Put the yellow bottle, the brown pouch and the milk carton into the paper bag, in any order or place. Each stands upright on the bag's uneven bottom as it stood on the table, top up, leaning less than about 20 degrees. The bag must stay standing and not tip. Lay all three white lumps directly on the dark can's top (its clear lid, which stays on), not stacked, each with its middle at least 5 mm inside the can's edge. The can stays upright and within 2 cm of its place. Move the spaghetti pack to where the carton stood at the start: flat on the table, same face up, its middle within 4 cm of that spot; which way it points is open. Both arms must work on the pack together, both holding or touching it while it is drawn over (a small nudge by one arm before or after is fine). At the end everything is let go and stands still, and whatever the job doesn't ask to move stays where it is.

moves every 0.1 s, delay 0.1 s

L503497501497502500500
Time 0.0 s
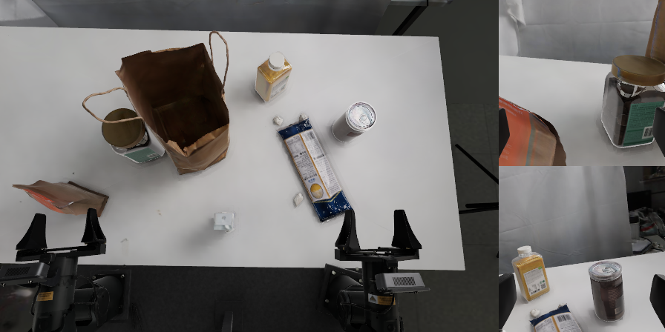C580 R568632253500501600599517500100 L415642251493514599600495508100

L506495503494504499500
L511491505489506499475
L514489507486508498475
L518490510483510498488
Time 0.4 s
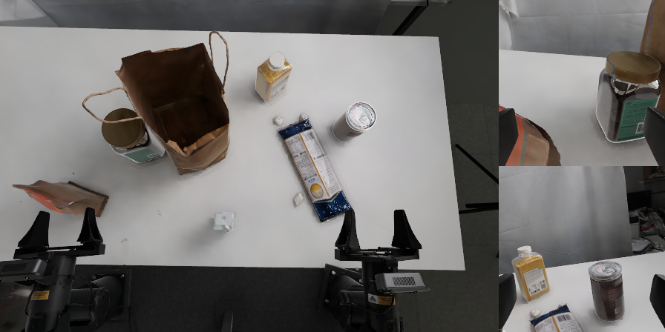C580 R568632253500501600599517500100 L417639253498523597600494504076

L522492512481512498500
L526497513479512497500
L529500513479511497500
L533505512478509497500
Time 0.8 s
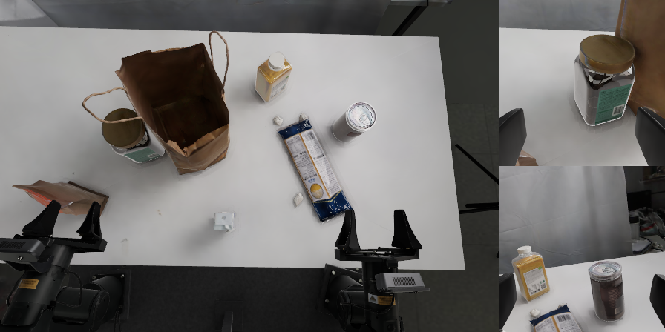C580 R568632253500501600599517500100 L425637257511544589599492492076

L537507512477508498500
L538509510478505500500
L538510508480503502500
L529508505485502502500
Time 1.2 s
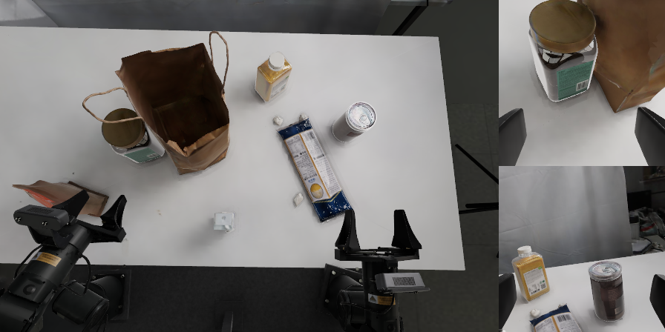C580 R568632253500501600599517500100 L438640260521565573598485485076

L531508502487501502500
L535509500487502503500
L539510499485501503500
L539511497486500504500
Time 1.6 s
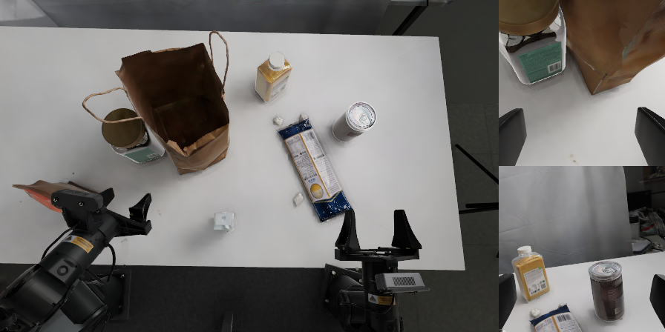C580 R568632253500501600599517500100 L450643261521576561598485484076

L540511494487500504500
L541512492487499504500
L528509494491499503500
L528509492491498503500
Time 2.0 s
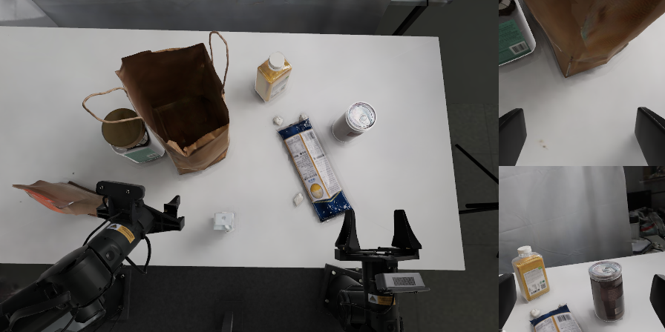C580 R568632253500501600599517500100 L462647259518584551598488485076

L532510489490498504500
L538512487489498505500
L527509490492498503500
L527510488492498504500
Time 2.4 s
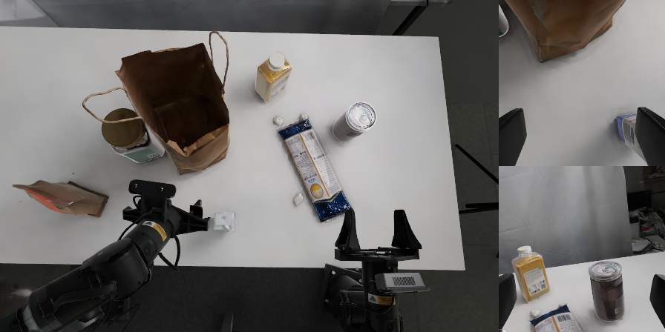C580 R568632253500501600599517500100 L472650257515589542599490487076

L530511486492498504500
L533512485491498505500
L523509488493498504500
L519507489494498503500
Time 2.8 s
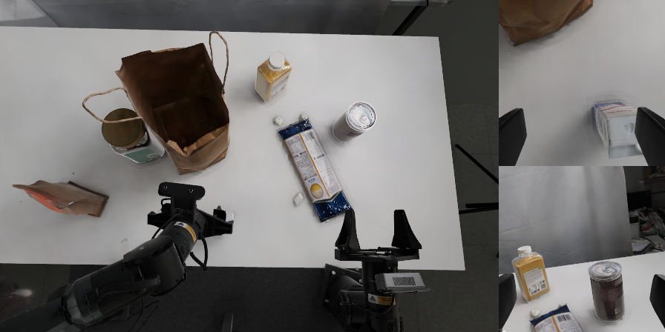C580 R568632253500501600599517500100 L484654253511593534599492489076

L517507490495498503500
L517507490495498504500
L515507490496498503500
L511505492497498503500
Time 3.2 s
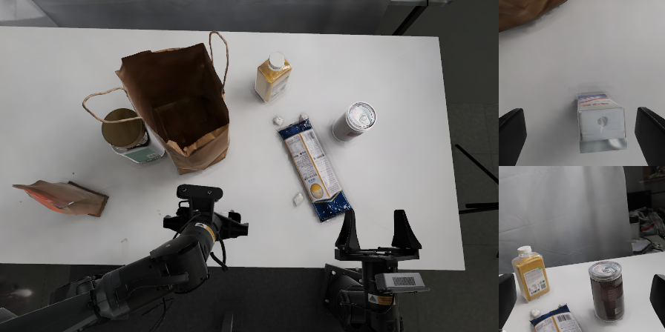C580 R568632253500501600599517500100 L489656251508595530599494491076

L509504493497499502500
L508504493497499502500
L507504493497499502500
L507504493498499503500
